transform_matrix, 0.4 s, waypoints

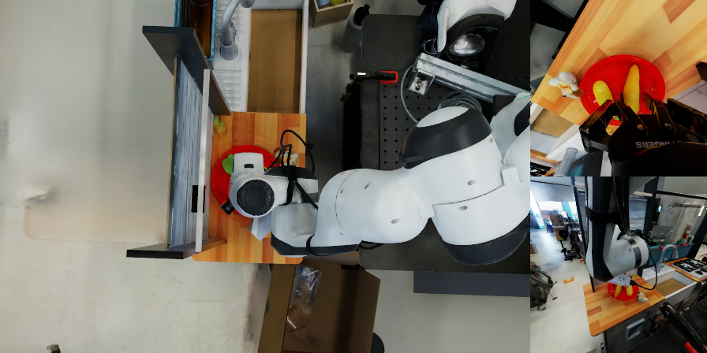R 610 150 26, 13 -11 -99, 65 76 0, 48. Camera 547 225 1275, 1 -9 -100, -100 -7 0
matrix: -0.752 0.647 0.129 0.610 0.638 0.763 -0.108 0.150 -0.168 0.002 -0.986 0.026; gripper: 0.048

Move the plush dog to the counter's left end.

matrix: -0.793 0.599 0.110 0.590 0.592 0.801 -0.089 0.143 -0.141 -0.005 -0.990 0.070; gripper: 0.047
